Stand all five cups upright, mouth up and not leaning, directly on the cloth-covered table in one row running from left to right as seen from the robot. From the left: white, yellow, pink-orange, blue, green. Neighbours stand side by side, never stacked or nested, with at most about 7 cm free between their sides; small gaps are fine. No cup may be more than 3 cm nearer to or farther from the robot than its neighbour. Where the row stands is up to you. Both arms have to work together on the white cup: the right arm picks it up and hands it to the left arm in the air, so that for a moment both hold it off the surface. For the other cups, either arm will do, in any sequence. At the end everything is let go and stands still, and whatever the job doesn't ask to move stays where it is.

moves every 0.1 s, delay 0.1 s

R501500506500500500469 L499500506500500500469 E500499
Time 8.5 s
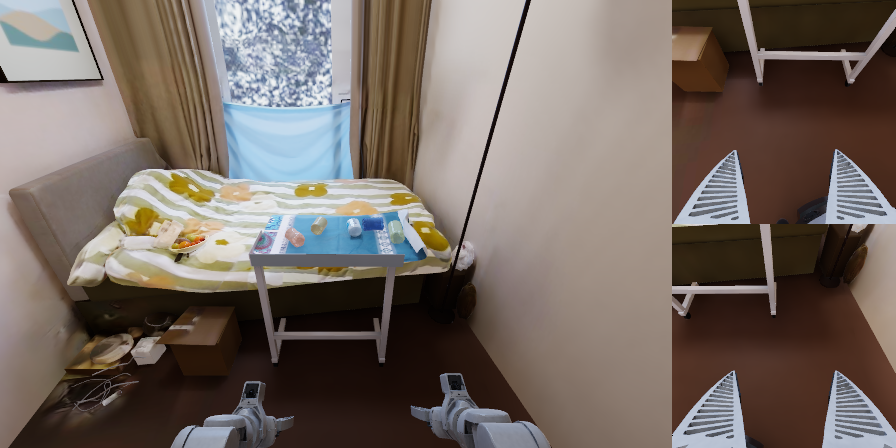C529 R567707352503584554600498497119e552606231 L450712348503586550600497500119e437606231 E500530

R503500512500500500469 L499499512500500500469
R503499515500500500487 L498498516500500500487
R504499515 L498499516
R504499515 L498498516
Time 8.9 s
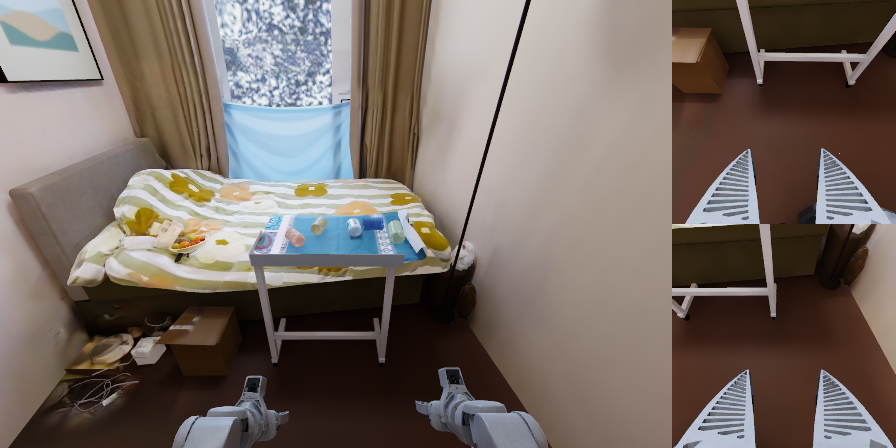C529 R568707356503584554600498498087e552607234 L450712352503587550600497499086e437607234 E500530

R505498515 L498498517
R504498515 L498498517
R504499515 L498497517
R503499509 L498497510
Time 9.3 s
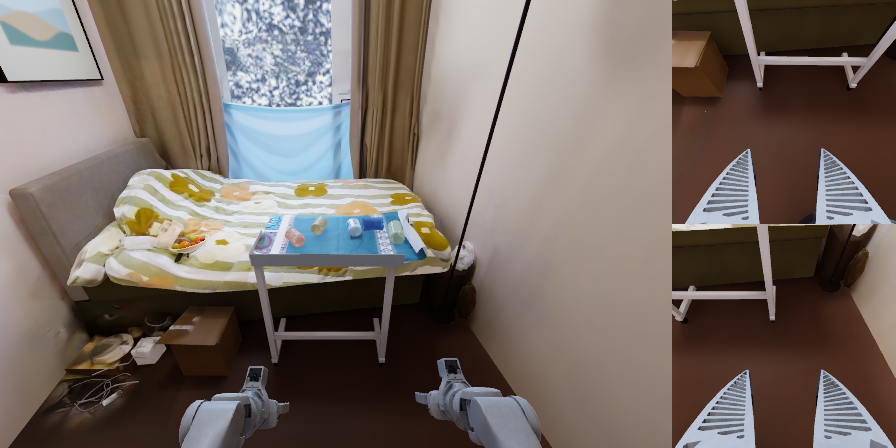C529 R569707363503584554600498498087e553607240 L450712359503587550600497499086e437607241 E500530

R504498509 L498497510
R504498511 L498498513500501500500
R505497514500499500500 L498496516
R505497515 L498496516
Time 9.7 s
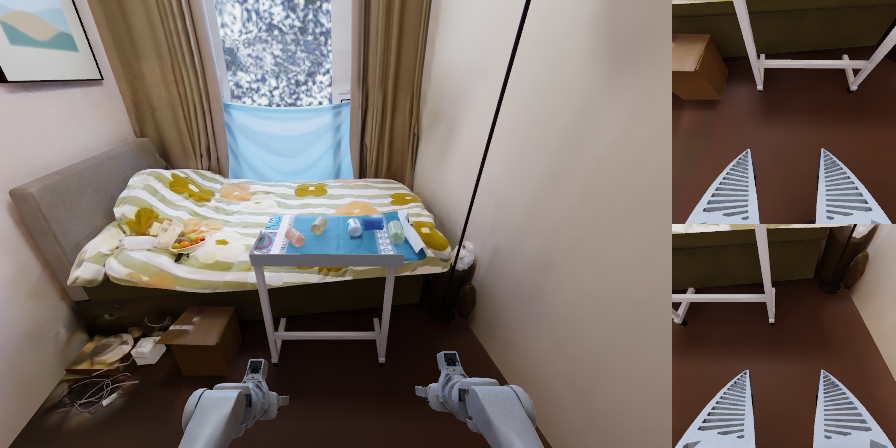C529 R570706366503584554600498498087e554607244 L449711363503587550600497499086e436606245 E500530

R503498509 L500497510
R502497509 L500496510
R503496511499499500500 L499495512500502500500
R504494513 L499493515
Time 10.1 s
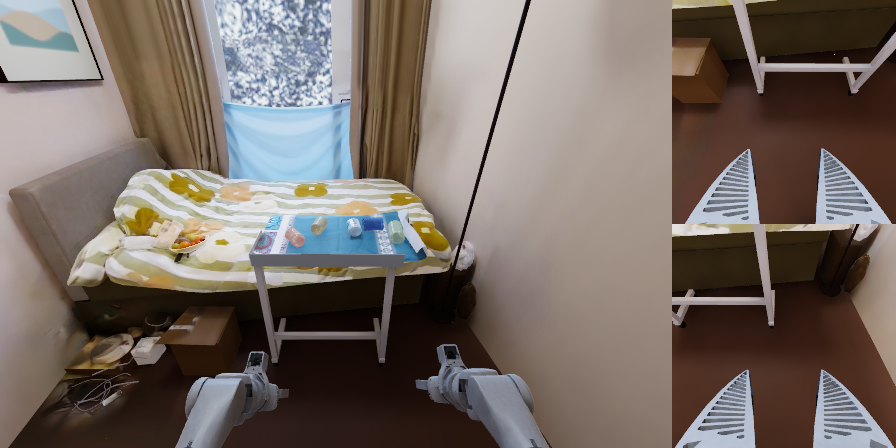C529 R571705371503584554600497499087e555606248 L448710367503587550600497498086e436606249 E500530

R503493514500499500500 L498493515
R501497508 L500495510
R504487514499497501500 L498485516500504500500
R506477522499494501500 L496475524499507500500
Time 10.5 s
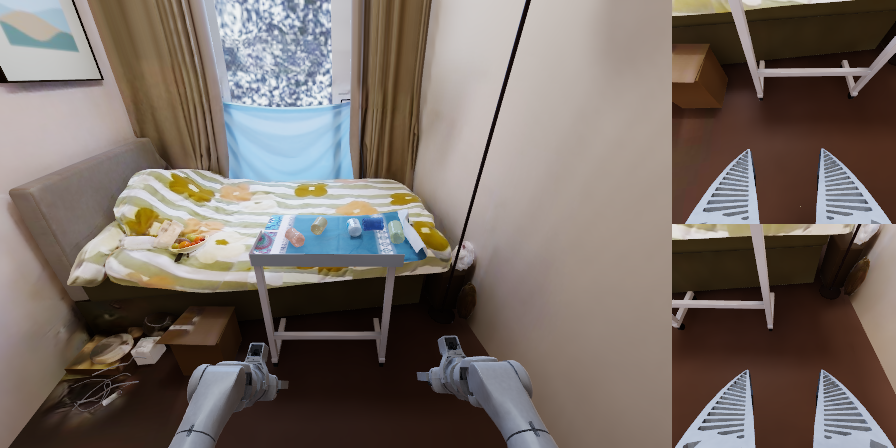C529 R573702375501585553600498501087e559606254 L448707372505587549600497495086e433604255 E500530

R512463524500492499500 L491461527500508500500
R513457517499491499500 L491453523500509500500
R513452511499491500500 L490449515500511501500
R513450507499490499500 L490447511501511501500
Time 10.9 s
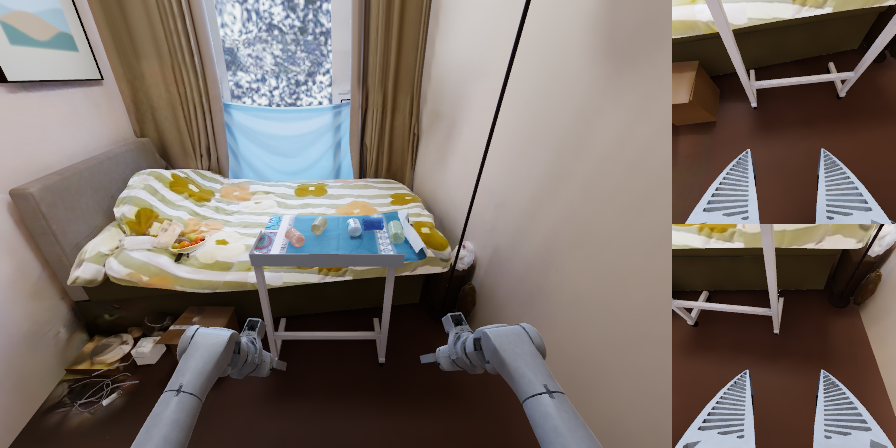C529 R576686382494585552599499514087e569604260 L446690380512587547598497481086e423599263 E500530

R513450502500490499500 L488447507501511501500
R514450500500490499500 L490447504501511501500
R513452498500490499500 L489447502501511501500
R513451497500490499500 L490449501501511501500
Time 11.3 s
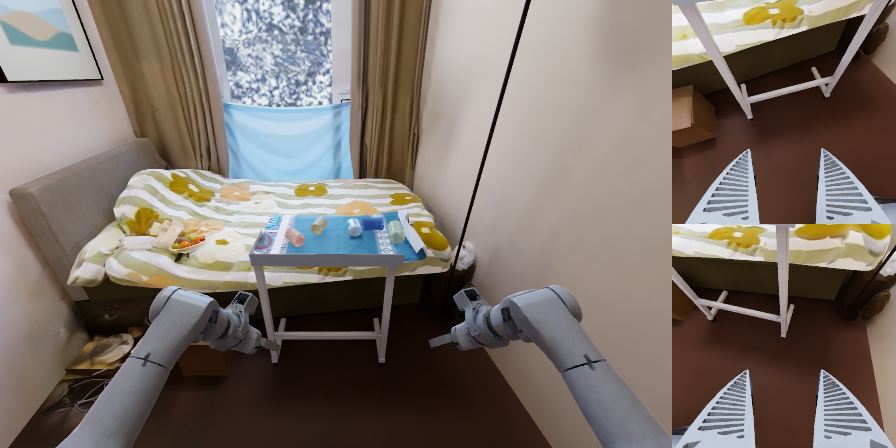C529 R579669382487586550596499527087e583600263 L444672381519587546594497467086e411591267 E500530

R512452496500490499500 L489449500501511502500
R513452496500491499500 L487448500501510502500e453442510
R515451495500491498500e556459507 L480443501502510503500e459442507
R522448496501491497500e548458505 L477442503503510504500
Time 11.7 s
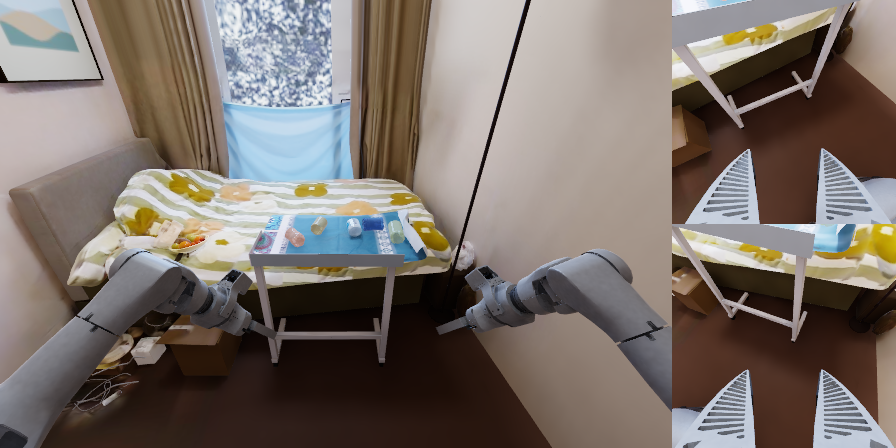C529 R580648379477586546591502542087e603588266 L442650380527587542587497451086e394571271 E500530

R520448497501491498500 L487446500503511502500
R513450495501490499500 L490446501503511501500
R511455497502491499500 L491452500502510500500
R510461497502492499500 L491455501503509500500
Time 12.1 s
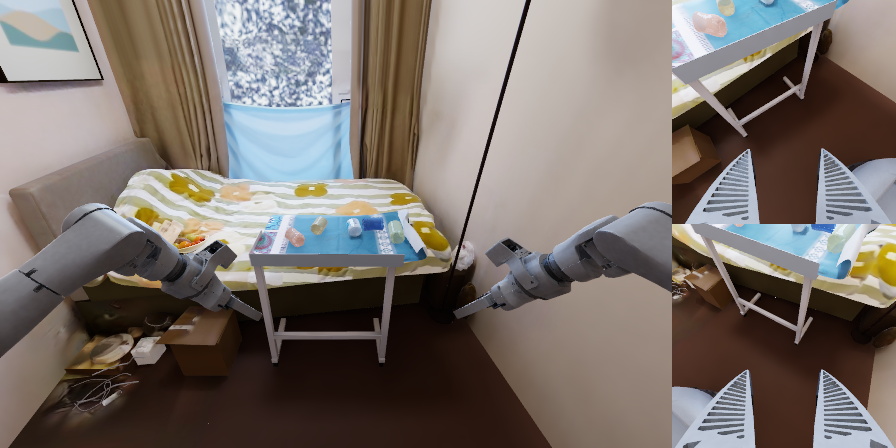C529 R585631377472585544585501553087e617575267 L439632379532586540579498439086e386556271 E500530

R506478498501496499500e515477498 L494473501502505500500
R503492500e507488499 L498490501e497487499
R503498501 L502499500
L498497503
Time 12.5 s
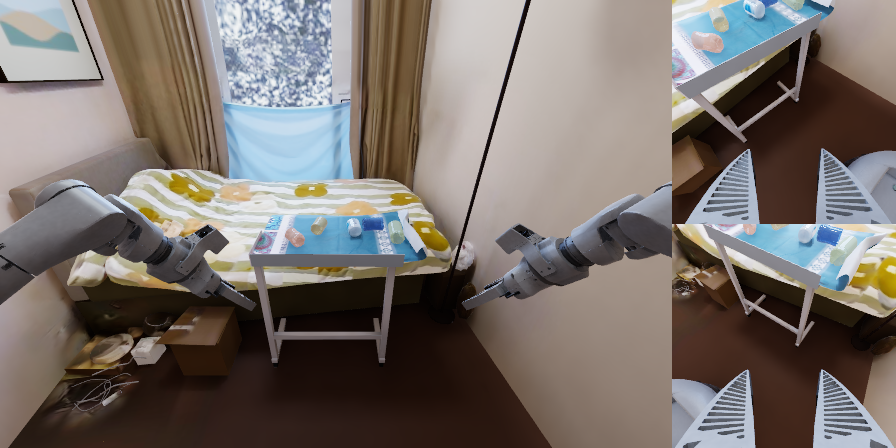C529 R587623376471585543582499557087e622567266 L437624379535585539576499434086e383547271 E500530

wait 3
B505501499
B510501499
B514502500
B518502500
B520503500
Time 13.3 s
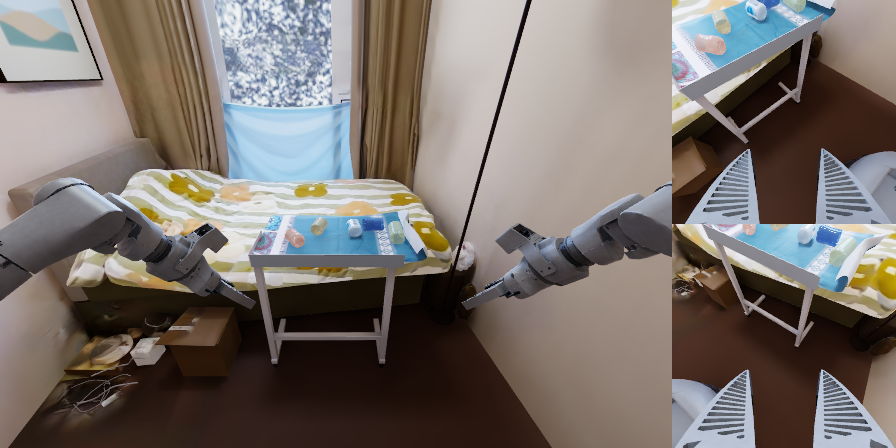C529 R591627379471585543582499557087e626571269 L441627381535585539576499435086e387550272 E500530

B521504500
B522504500
B522504500
B522504500
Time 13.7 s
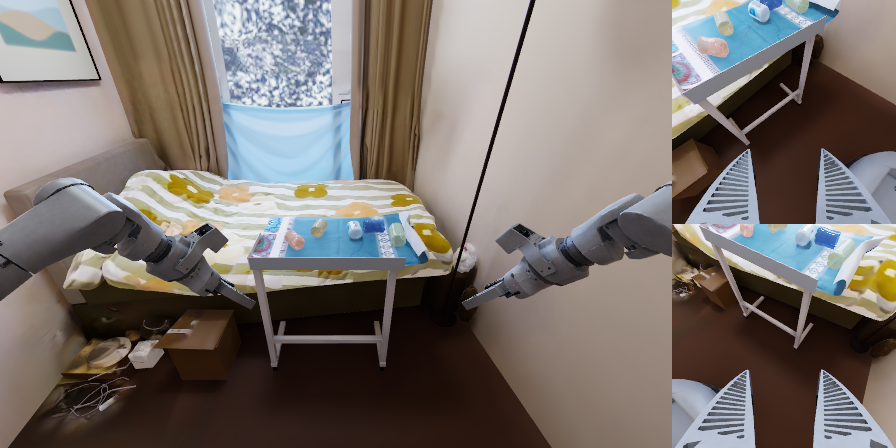C529 R588625380471585544583499556087e622569270 L438625384535585539575499434086e383547276 E500530

B521504500
B521505500
B521505500
B521505500
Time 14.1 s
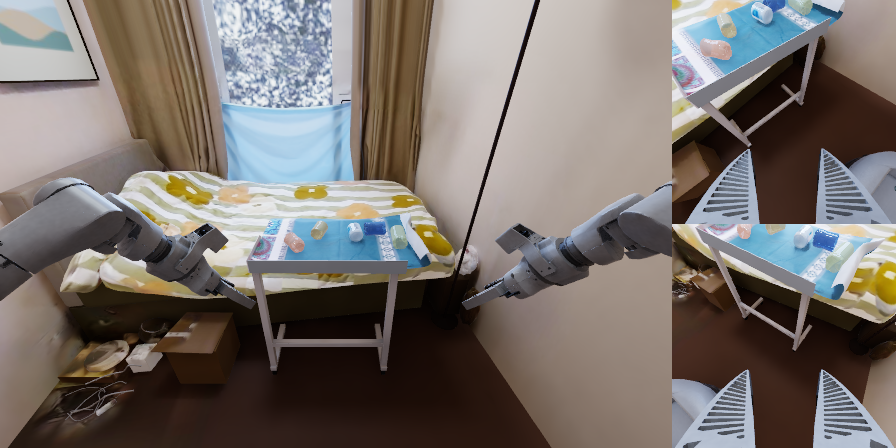C529 R587626379470585543582499558087e623570270 L437626381535585539576499435086e383549272 E500530

B522505500
B522504500
B522504500
B521504500
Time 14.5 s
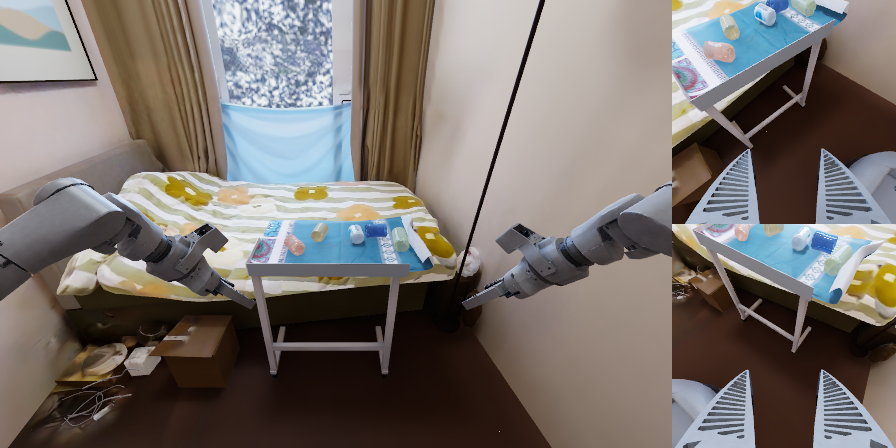C529 R586627380471585543582499557087e621570270 L436627383535585539576499435086e382549274 E500530

B521504500
B521504500
B521505500
B522505500
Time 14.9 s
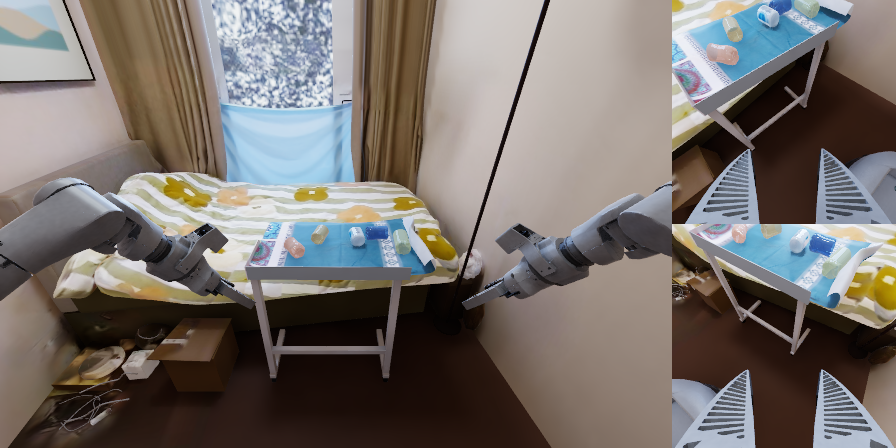C529 R588628379471585543582499557087e623572269 L438628382535585539576499435086e383550273 E500530

B522505500
B522504500
B521504500
B521504500
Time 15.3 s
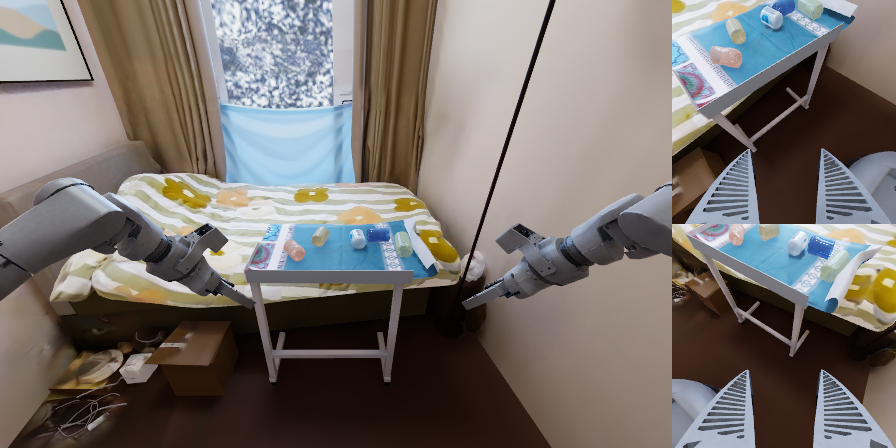C529 R589627379471585543582499557087e624571269 L439627382535585539576499435086e385550273 E500530

B521504500
B521504500
B521505500
B522505500
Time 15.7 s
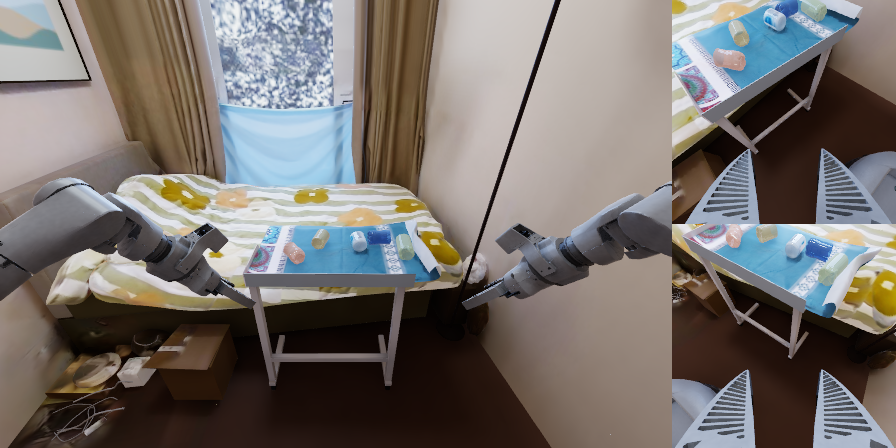C529 R586621380471585544583499556087e620565269 L436621384535585539575499434086e380544276 E500530

B522505500
B522504500
B522504500
B521504500
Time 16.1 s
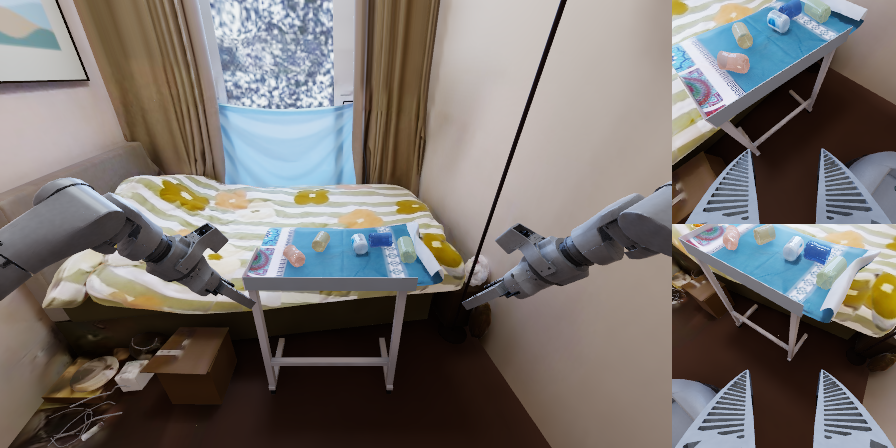C529 R589628385470585543582499558087e625572275 L439628387535585539576499435086e385551277 E500530

B521504500
B521505500
B521505500
B521505500
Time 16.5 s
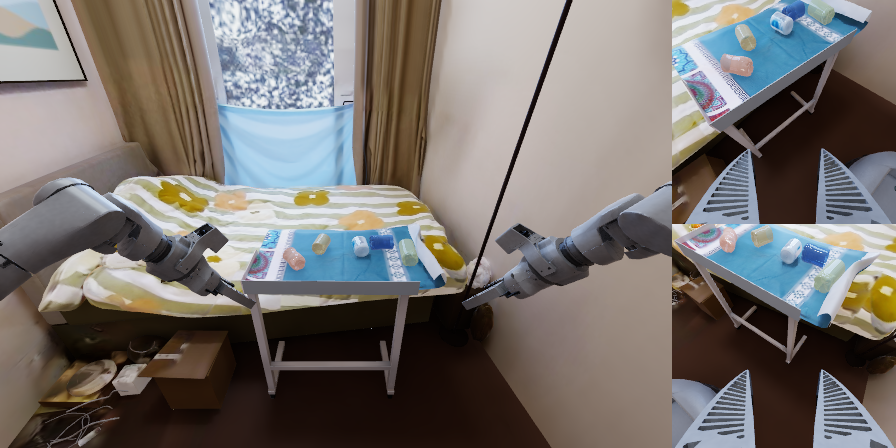C530 R588625377471585543582499557087e623569267 L438625380535585539576499435086e383547271 E500530

B521504500
B521504500
B522504500
B522504500
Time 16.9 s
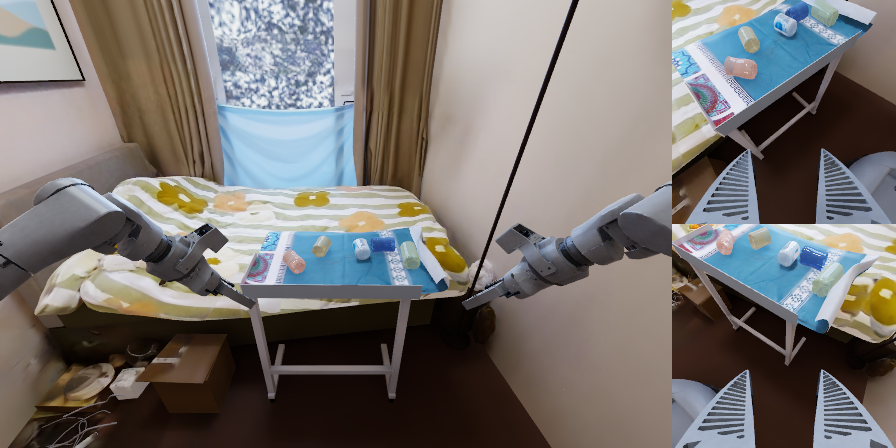C529 R589626378471585544583499556087e623570268 L439626382535585539575499434086e384549274 E500530

B522504500
B522505500
B521505500
B521505500
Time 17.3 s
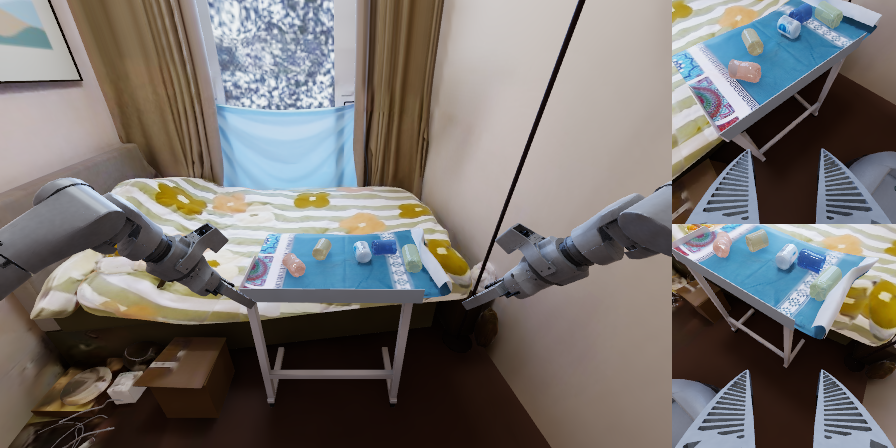C529 R585625381471585543582499557087e620569271 L435625384535585539576499434086e380548275 E500530

B521504500
B521504500
B521504500
B521504500
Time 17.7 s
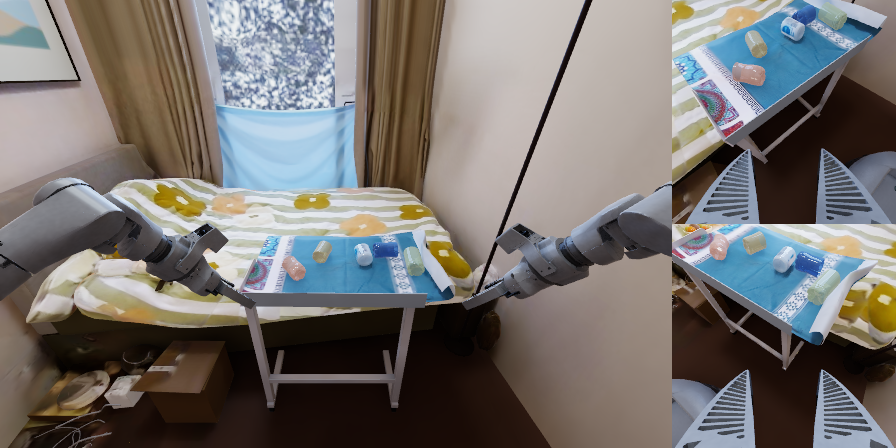C529 R588625379471585543582499557087e624568269 L438625381535585539576499435086e384547273 E500530

B522504499
B522505499
B522505500
B522505500
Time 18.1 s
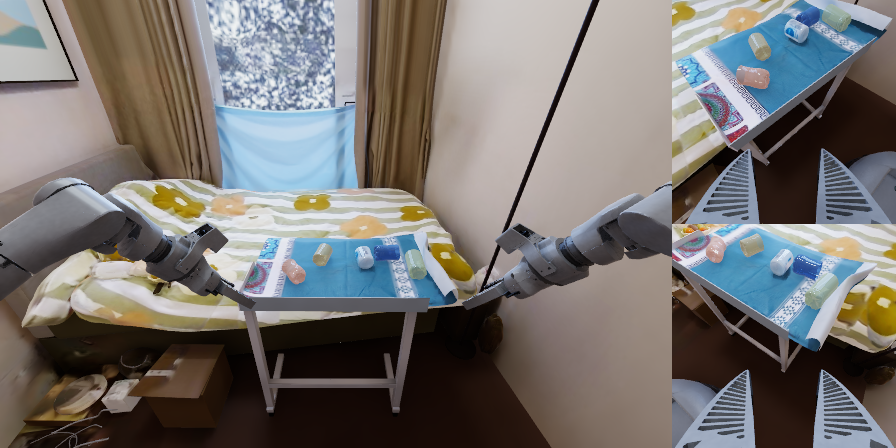C529 R588625380470585543582499557087e624569270 L438625382535585539576499435086e384548273 E500530

B521504500
B521504500
B521504500
B521504500
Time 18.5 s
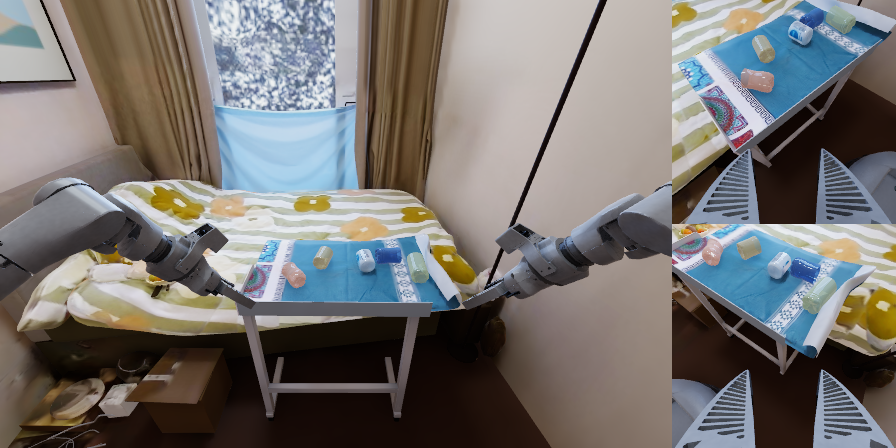C529 R588626378471585544582499557087e623570267 L438626381535585539575499434086e383549273 E500530

B521505500
B522505500
B522505500
B522504500
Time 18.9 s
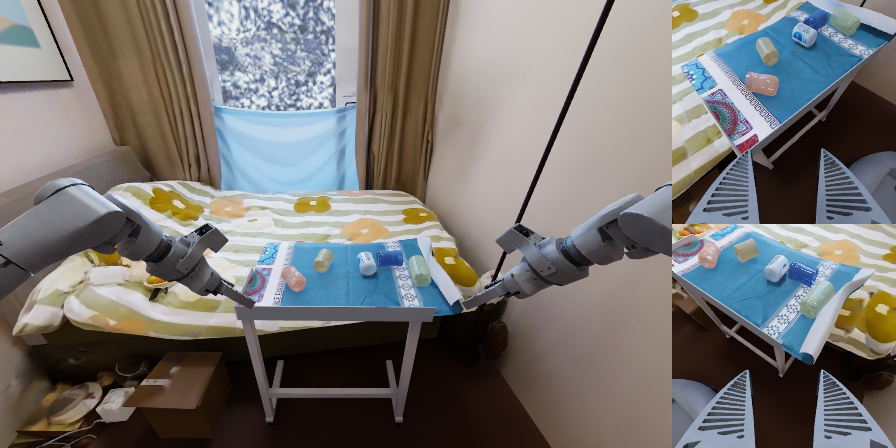C529 R587626382471585544582499557087e622570271 L437626385535585539575499434086e382548276 E500530

B522504500
B521504500
B521504500
B521505500
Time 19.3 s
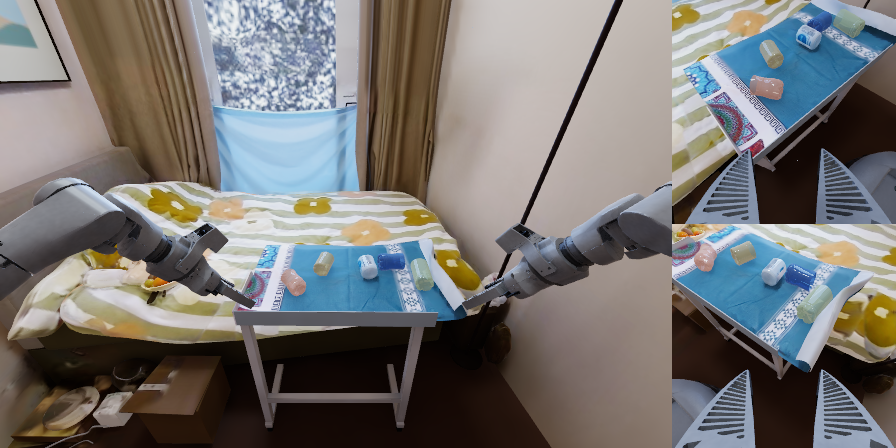C529 R586625379470585543582499558087e622569270 L436625381535585540576499435086e383548272 E500530

B521505500
B521505500
B521504500
B521504500
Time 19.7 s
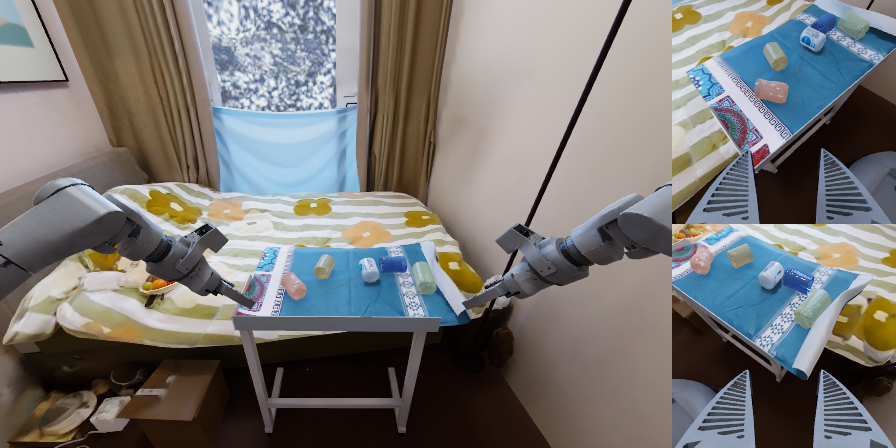C529 R588624378471585544583499556087e622568268 L438624383535585539575499434086e383547274 E500530

B522504500
B522504500
B522505500
B522505500
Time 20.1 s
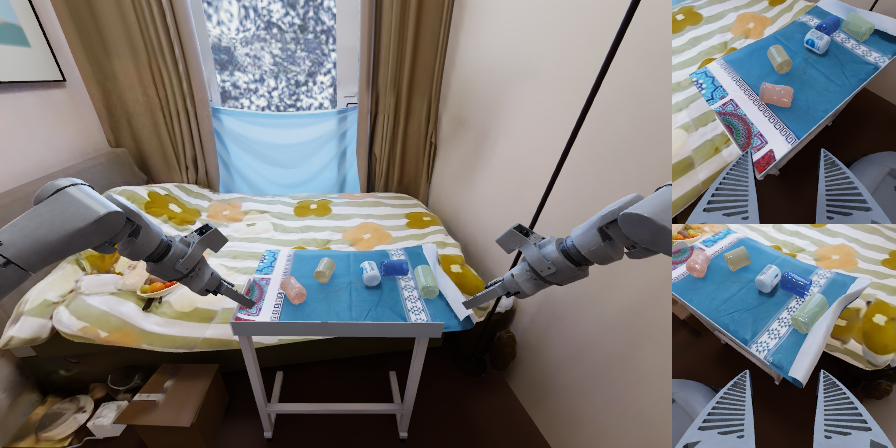C528 R586621381471585544582499557087e621564271 L436621384535585539575499434086e381543276 E500530

B521505500
B521504500
B521504500
B521504500
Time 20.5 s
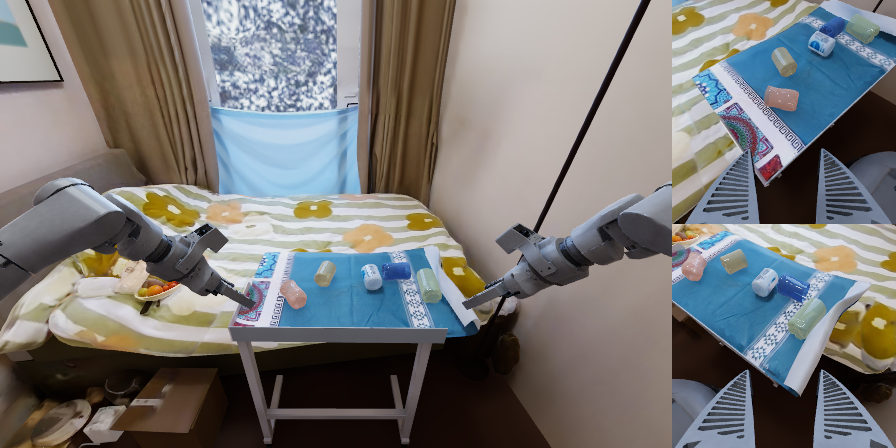C529 R588627378471585543582499557087e623570268 L438627381535585539576499434086e384549272 E500530

B521504500
B522504500
B522505500
B522505500
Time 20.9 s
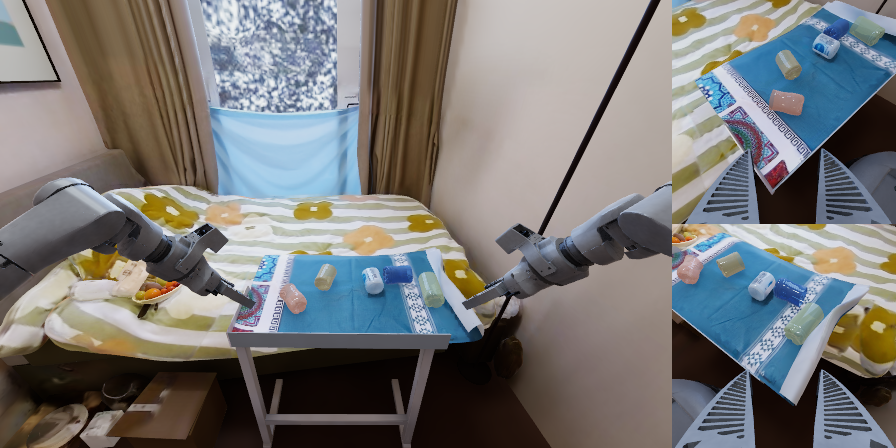C529 R588625378471585544583499556087e622569267 L438625382535585539575499434086e382547274 E500530

B522505500
B521504500
B521504500
B521504500
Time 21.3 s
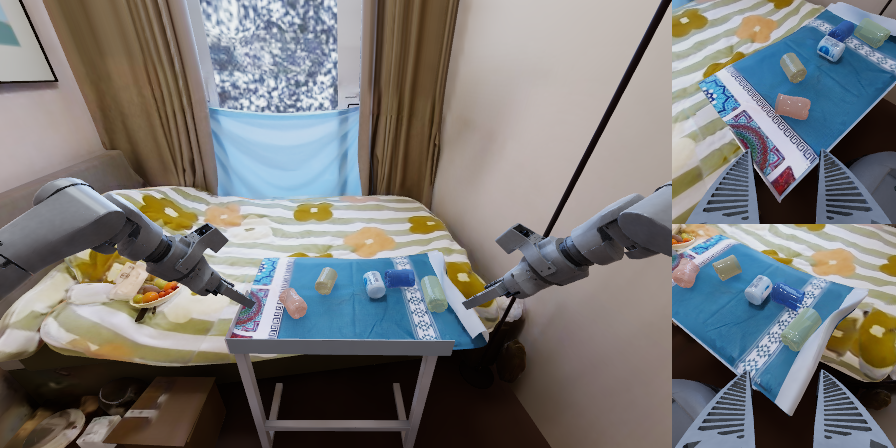C529 R587626380471585544583499556087e621570269 L437626383535585539575499434086e382549275 E500530

B521504500
B521505500
B521505500
B521505500
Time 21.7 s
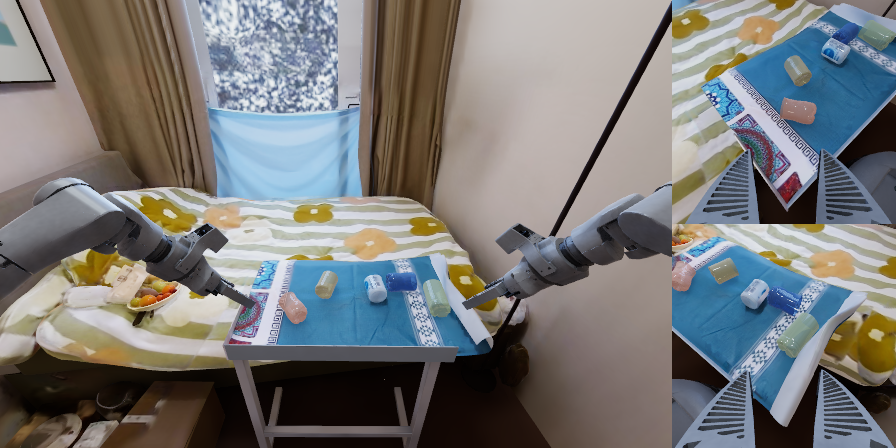C528 R584624380470585543582499558087e620568270 L434624381534585540576499435086e380547272 E500530

B522504500
B522504500
B522504500
B522504500
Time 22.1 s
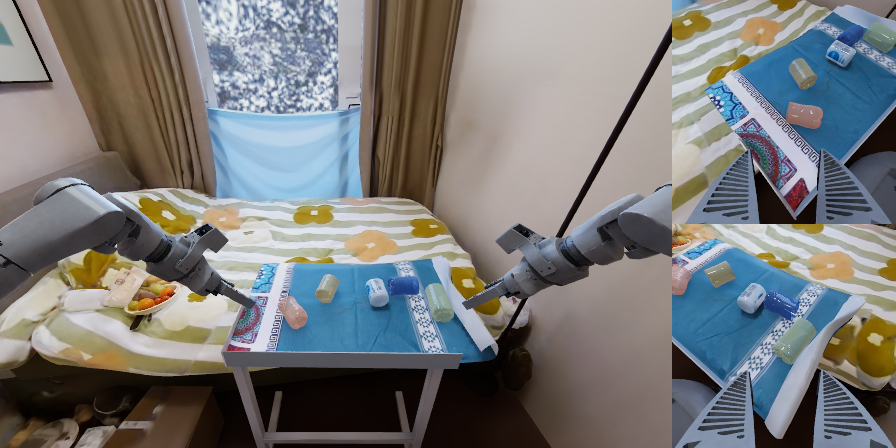C529 R588627378471585543582499557087e623571268 L438627381535585539576499435086e383550272 E500530

B521505500
B521505500
B521505500
B521504500
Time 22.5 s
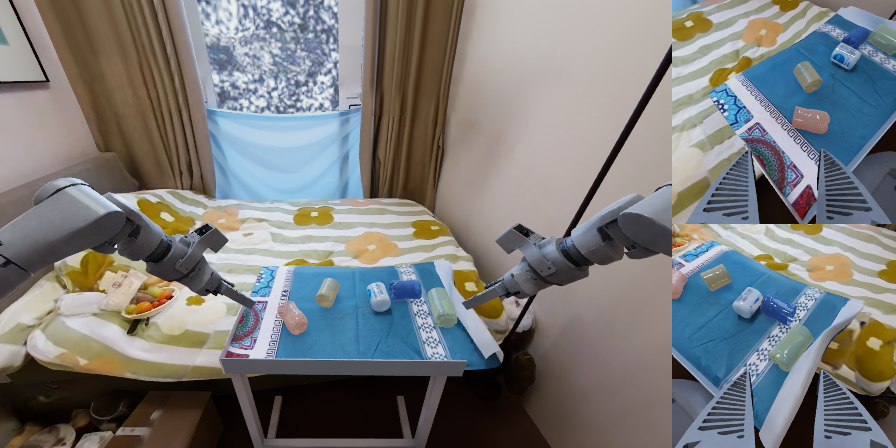C529 R589627376471585544582499557087e623571266 L439627379535585539575499434087e384549271 E500530

B521504500
B522504500
B522504500
B522504500
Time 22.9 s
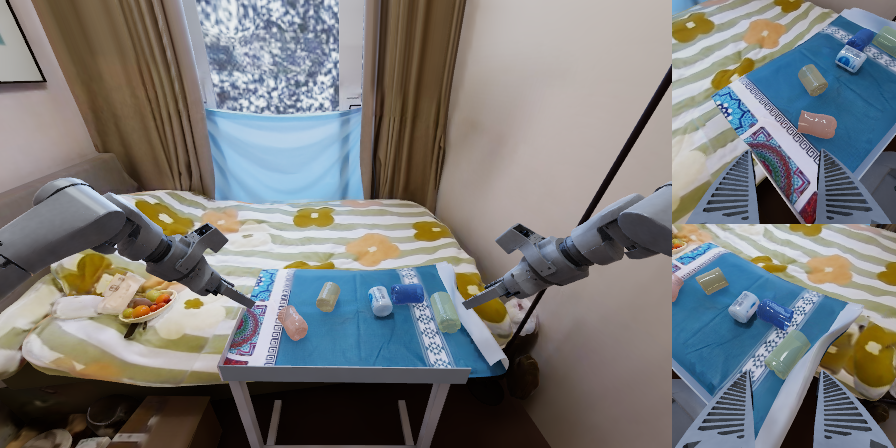C529 R588625379471585544582499557087e623569269 L438625382535585539575499434087e383548274 E500530

B522505500
B521505500
B521505500
B521504500
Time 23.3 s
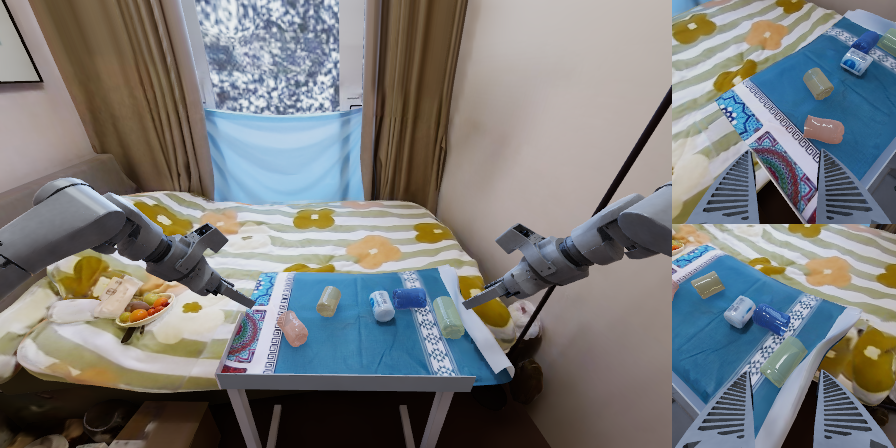C529 R587627379471585543582499557087e622571269 L437627382535585539576499435087e382550273 E500530

B521504500
B521504500
B521504500
B521505500
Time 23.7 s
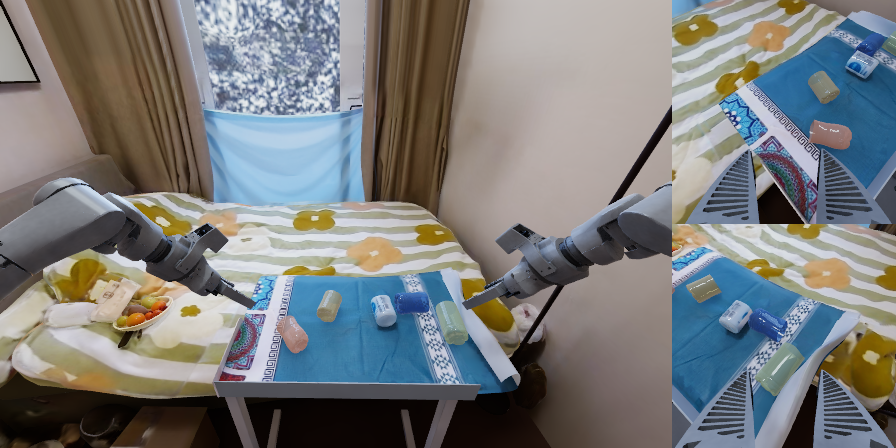C529 R586626376471585544583499556087e620570265 L436626379535585539575499434087e381549271 E500530

B522505500
B522505500
B522504500
B522504500
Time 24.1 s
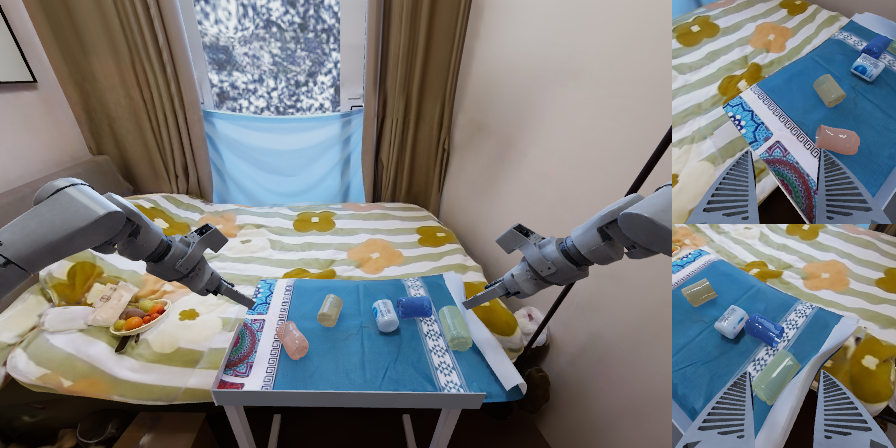C530 R590628376471585544583499556087e625572265 L440628379535585539575499434087e385551271 E500530

B521504500
B521504500
B516504500
B511503500
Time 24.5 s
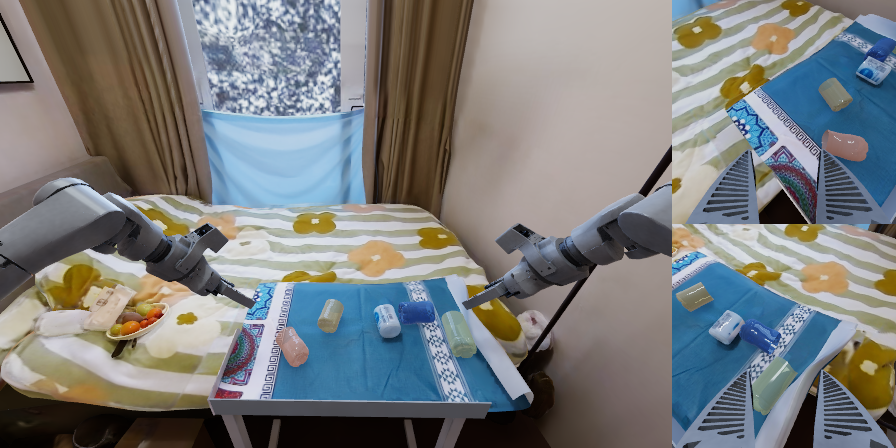C528 R587624381471585543582499557087e622568271 L437624384535585539575499434087e382547275 E500530

B507503500
hold
hold
hold
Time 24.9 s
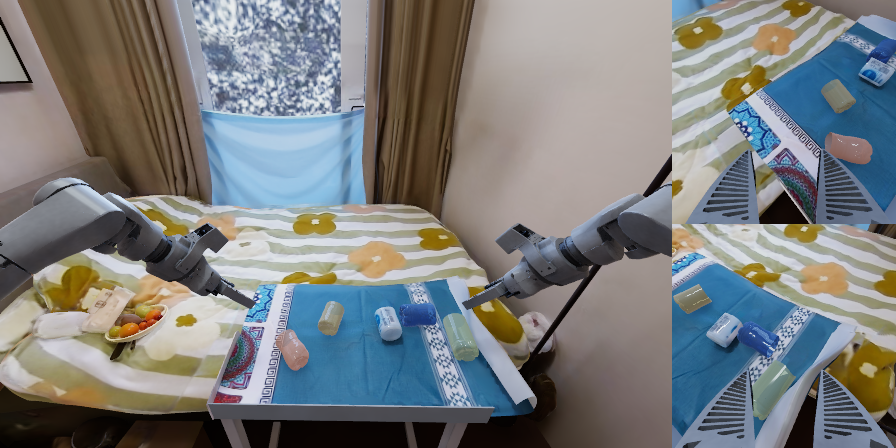C529 R585623378471585544582499557087e620567268 L435623382535585539575499434087e380545273 E500535

hold
E500607
E500607
E500563
E500515
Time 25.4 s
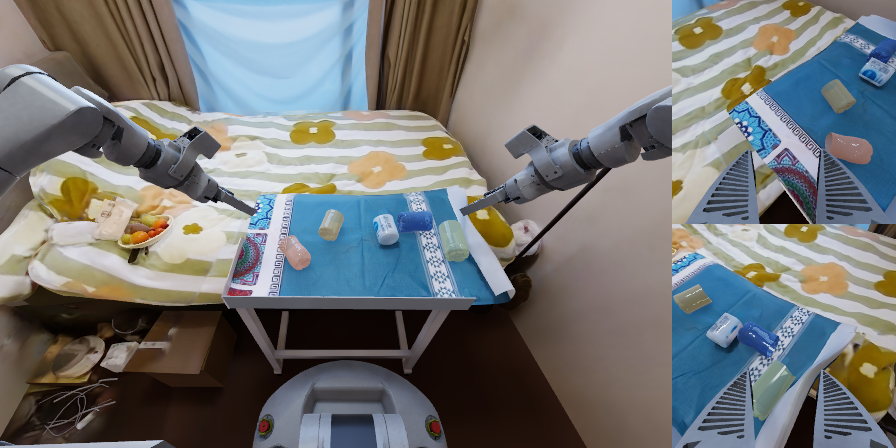C547 R594619379470585543582499557087e629562269 L444619381535585539576499435087e390541272 E500548

hold
hold
R496502503501494498500
R493504505502489497500
R493501509503487496500
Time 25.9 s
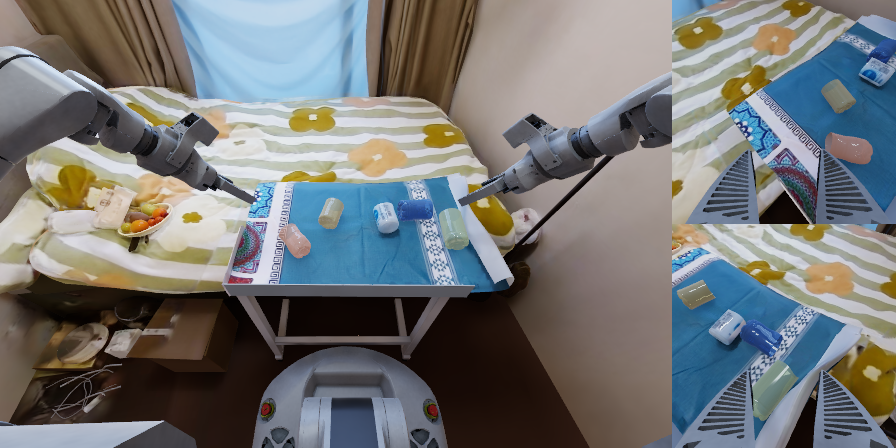C550 R592620379469586542578498562087e630561269 L444618381535585539576499435087e390541272 E500550

R493502510504486495500
R495497509503490497500
R494499508503490497500
R492502509504487495500
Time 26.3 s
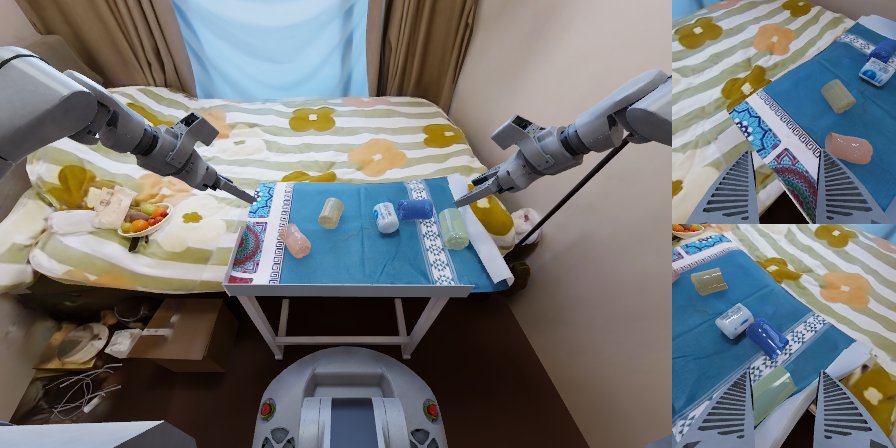C550 R589622382467586539564490576087e631558271 L444618381535585539576499435087e390541272 E500550

R493501507503490497500
R493500508503490498500
R491504507503487496500
R492501506502490497500
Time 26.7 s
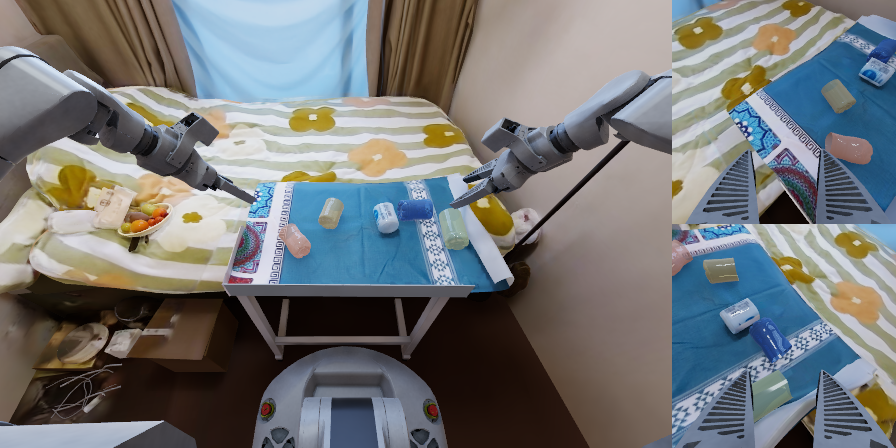C550 R586624384465587536549484585087e630558273 L444618381535585539576499435087e390541272 E500550

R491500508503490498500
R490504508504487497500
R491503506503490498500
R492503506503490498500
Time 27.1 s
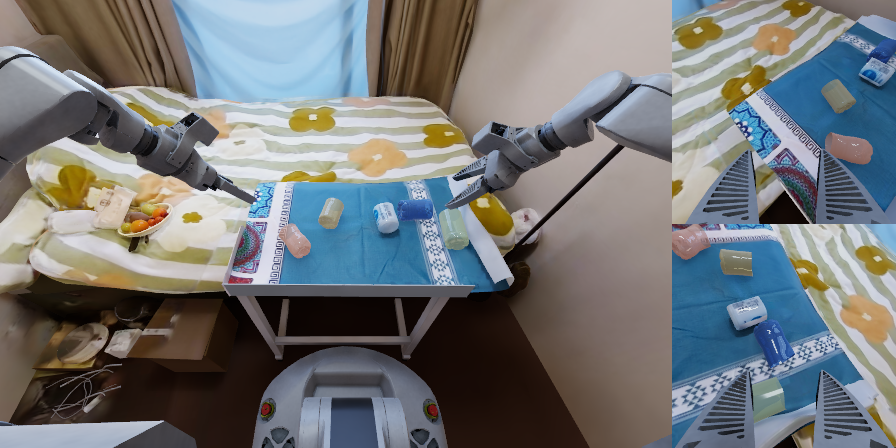C550 R582625387463586535536479591087e628559276 L444618381535585539576499435087e390541272 E500550

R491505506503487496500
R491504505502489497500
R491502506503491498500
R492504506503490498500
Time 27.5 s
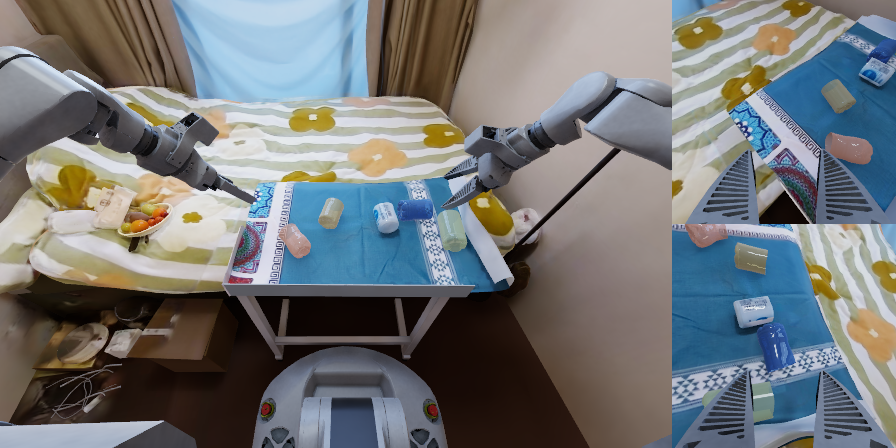C550 R579627389462587532520473594087e626560279 L444618381535585539576499435087e390541272 E500550

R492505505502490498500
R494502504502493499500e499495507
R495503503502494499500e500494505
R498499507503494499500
